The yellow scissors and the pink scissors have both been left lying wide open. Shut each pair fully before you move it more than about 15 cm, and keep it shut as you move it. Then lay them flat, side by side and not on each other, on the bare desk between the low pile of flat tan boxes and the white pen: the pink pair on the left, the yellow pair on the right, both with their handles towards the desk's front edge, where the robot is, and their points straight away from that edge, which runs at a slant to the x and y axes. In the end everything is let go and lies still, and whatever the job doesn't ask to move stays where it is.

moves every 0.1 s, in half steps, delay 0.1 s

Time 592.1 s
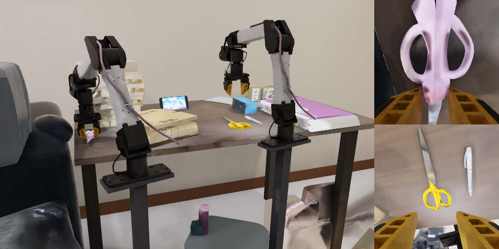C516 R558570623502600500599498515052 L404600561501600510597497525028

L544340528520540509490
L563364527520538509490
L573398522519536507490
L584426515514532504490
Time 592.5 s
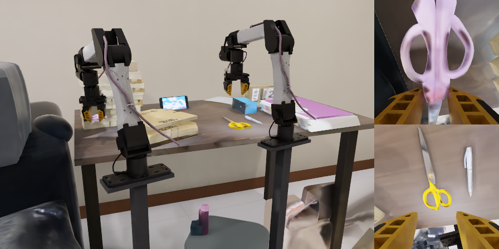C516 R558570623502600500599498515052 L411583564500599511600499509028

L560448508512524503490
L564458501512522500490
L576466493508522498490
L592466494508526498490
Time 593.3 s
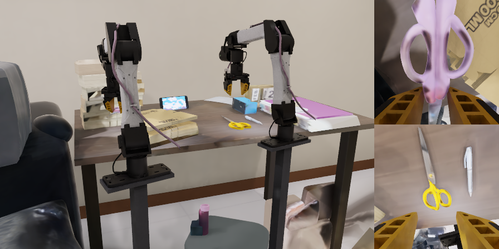C516 R558570623502600500599498515052 L433576566502599513599500486028

L570476492508518498490
L566474495508516498490
L574478492508518498490
L590480493508522498490
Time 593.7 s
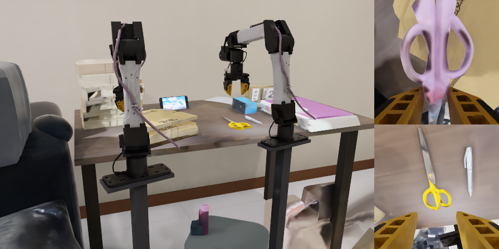C516 R558570623502600500599498515052 L445576567504599512597499475028

L567478493508516498490
L561476494509514496490
L569478494509516496490
L586478492509520496490
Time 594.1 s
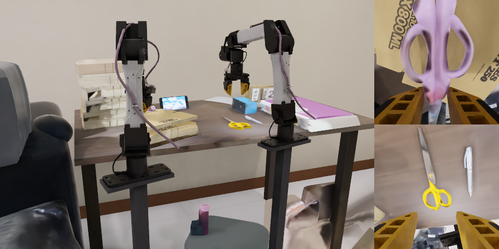C516 R558570623502600500599498515052 L456576567505599511594499465028

L565478492509514496490
L562478492509514496490
L570480495509516496490
L586480495509520496490
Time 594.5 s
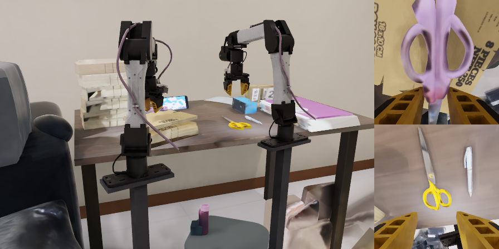C516 R558570623502600500599498515052 L468576567507599510590499456028

L562480497509514496490
L560480500509514496490
L567478504509516496490
L585478506509520496490
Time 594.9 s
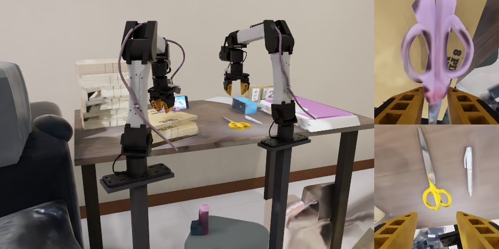C516 R558570623502600500599498515052 L479575566508599510585499447028

L563482507509514496490
L561490506506514497490
L568494507504516498490
L584494510505520496490
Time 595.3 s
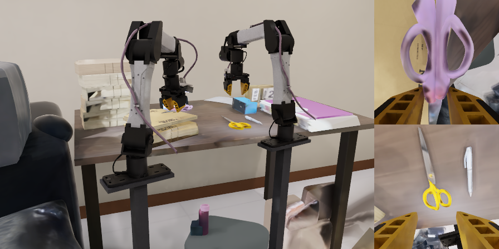C516 R558570623502600500599498515052 L491575566509599511579499439028

L561492506505514496490
L559496507505514496490
L568500510505516496490
L583506512505522496490
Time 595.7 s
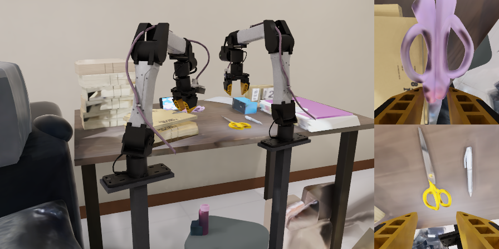C516 R558570623502600500599498515052 L502576567510599510573499431028

L562502509505516496490
L557508513505516496490
L563512519506518494490
L578524520506522494490
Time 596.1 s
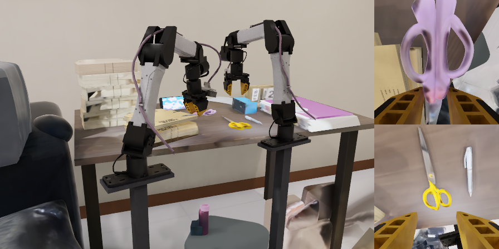C516 R558570623502600500599498515052 L512579568511599508566499425028

L558516511505518496490
L553520512505520496490
L555526521506522494490
L565540524506528494490
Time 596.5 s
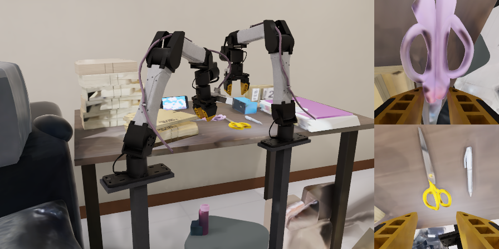C516 R558570623502600500599498515052 L521586570511599507560499420028

L548530512503522495490
L541528513503522495490
L538522518505520491490
L541526522505520491490
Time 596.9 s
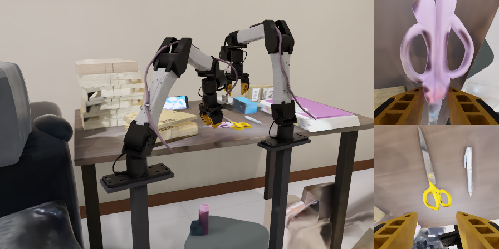C516 R558570623502600500599498515052 L528594572511599506553500415028

L537528512501520494490
L534520509502518492490
L532512509503514490490
L530504508503512490490
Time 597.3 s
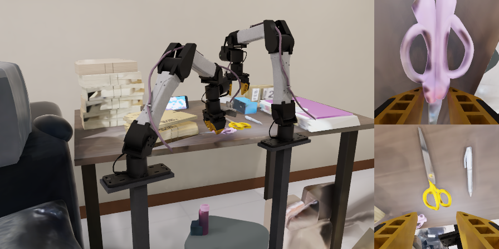C516 R558570623502600500599498515052 L531600574511599506547500412028

L528502507502510492490
L526502506502508492490
L526502506503508490490
L525504508502508492490
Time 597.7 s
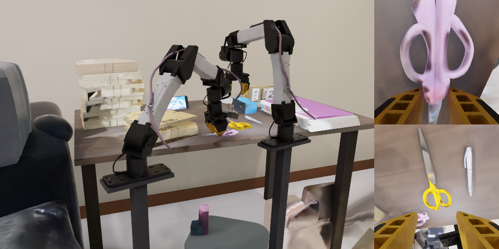C516 R558570623502600500599498515052 L533603575511599506546500411028

L523506504501508494490
L518504501500508493490
L515502497500506493490
L514502496499506495490
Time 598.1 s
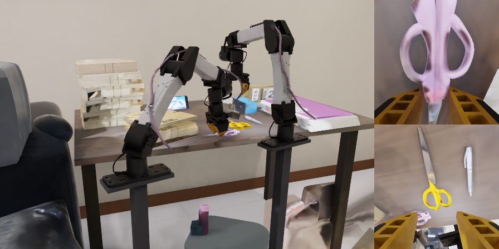C516 R558570623502600500599498515052 L535603576513599507545501411028

L512502495499506495490
L511500497499506495490
L512500495499506495490
L511500497500506496490
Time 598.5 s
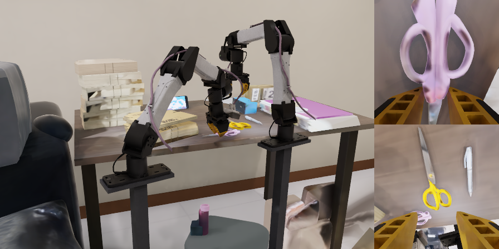C516 R558570623502600500599498515052 L535603576513599507545500411028

L508500498
L504500498
hold
hold
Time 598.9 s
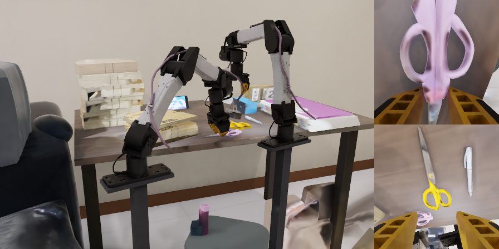C516 R558570623502600500599498515052 L536604576515599507543500410028

hold
hold
L497500498499500502532
L497498498499500502532
L498498499500500500524
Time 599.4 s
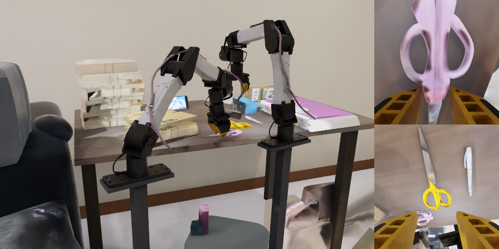C516 R558570623502600500599498515052 L537604576515599507542500409046

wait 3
L497476498
L495452497
R499500495500496500512 L489422498500494500500
R495500488500490500512 L491394507505488496500
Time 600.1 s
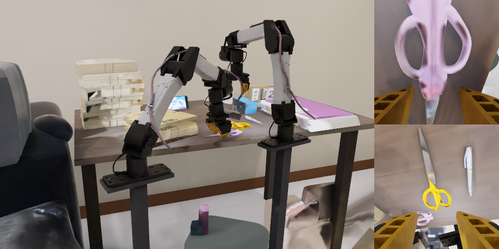C516 R558570623502600500599498515055 L535603574512599503542497409058

R494502483500486500505 L495374516512484491500
R495502485500488500500 L503386523516486489500
R491504481498482499500 L495384520518484490500
R489506475498476499500 L482386515514480492500
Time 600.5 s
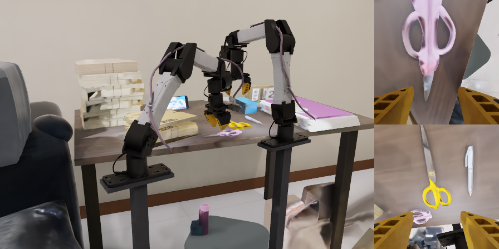C516 R558569621502600500598498519063 L534593572512599502545496411058

R486508469498470499500 L473378510513478494500
R489506475500474500500 L478390517514480492500
R488504477500474500500 L466396515517480491500
R485506475500470500500 L449404505515478495500
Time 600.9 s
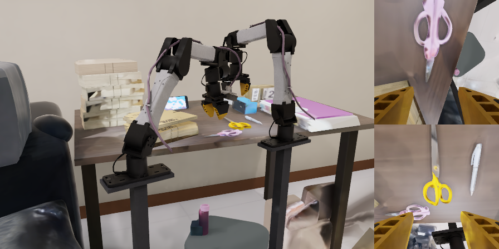C516 R556570617502600499595498531063 L531582571512599503550496414058

R482508471500466500500 L432404493512476495500
R485506478500474500500 L444424493510480499500
R486506480502474501500 L437442489508480498500
R485506478502472501500 L427458483506480501500
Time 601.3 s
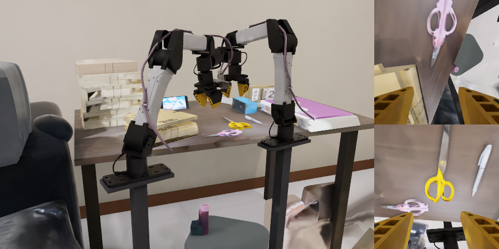C516 R554570613502600499590498544063 L523571569514599506557497418058

R484506472502466501500 L413456479506478501500
R486506480500474500500 L433454491510482499500
R486506480500474500500 L434458489513482498500
R485508478500472500500 L426468484510482499500
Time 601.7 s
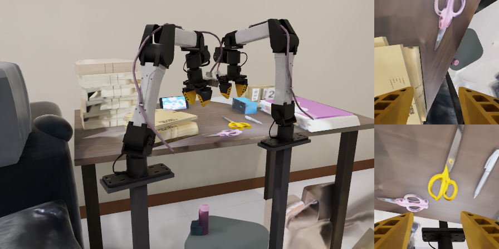C516 R553570609502600500583498555063 L512568565513599506563497423058

R483510469500466500500 L413472479507478500500
R485508478502474501500 L433470488510482499500
R487508479502474501500 L435472488510484499500
R485508478502472501500 L429478482510484499500
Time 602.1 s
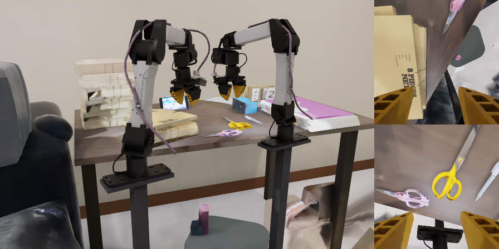C516 R551571605502600500575499566063 L500566560512599507570497429058

R484508472500466500500 L414480477509482501500
R486508480500474500500 L435476485509488501500
R487510479500472500500 L436478486510490499500
R485510475500470500500 L429482482509488501500
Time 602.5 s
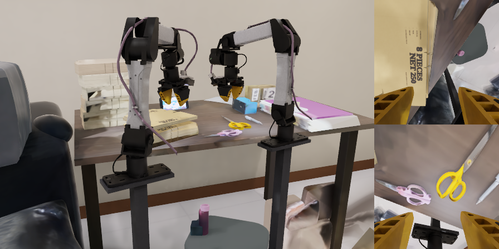C516 R549571602502600500565499576063 L489566556511599509576497435058

R483510469500466500500 L416484477509486501500
R486508480502474501500 L444480486509490501500
R485512475502470501500 L452482488509494501500
R481514466500460500500 L448486486507494500500
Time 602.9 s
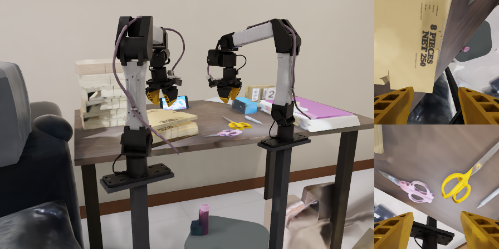C516 R547572597502600500554499584063 L478565553510599510580498440058

R479516457500452500500 L456486488507494500500
R477518456500448500500 L477482496507498500500
R477520456500448500500 L494484499507500500500
R477522456500448500500 L496486500505500499500
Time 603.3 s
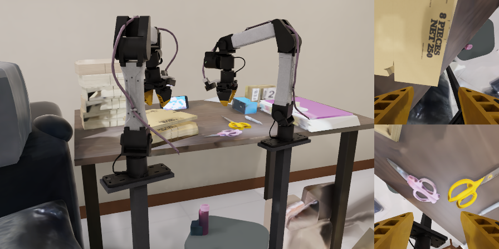C516 R543574591502600500533499594063 L473565551510599511582498442058

R479526457500448500500 L496486500505498499500
R480528458500448500500 L496486500505498499500
R481530461500446500500 L497486501
R483534462500446500500 L497490501
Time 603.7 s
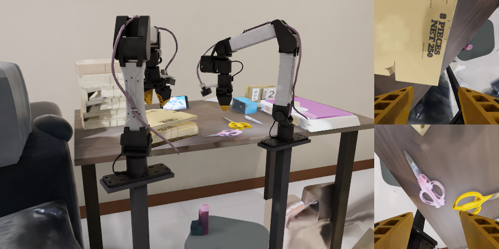C516 R539578584501600501507499600063 L472564551510599512582499442058

R485540466500446500500 L499496502
R489542471499448497500
R495532481499462497500
R496532486499466497500
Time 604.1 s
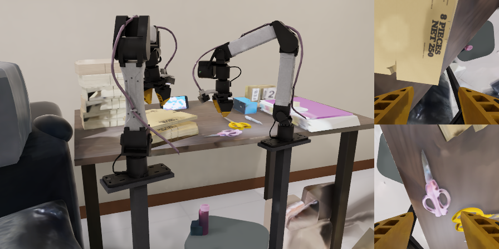C516 R537582579500600501481499598063 L472564551510599513582499442058

R497536489499470497500
R498536487499470495500
R500534488499472495500
R499534490499476495500
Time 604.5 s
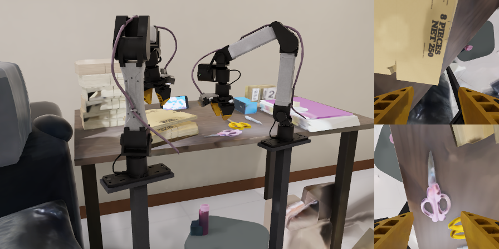C516 R536585577498600501468498595063 L472564551510599513582499442058

R501536491497480494500
R502536489498482492500
R502534489497484494500
R501528491499488495500
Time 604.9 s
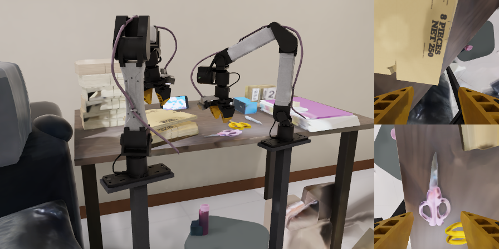C516 R536588577498600501460498591063 L472564551510599513582499442058

R501522494499492495500
R501520494499494495500
R503520495499496495500
R503520495499496495500
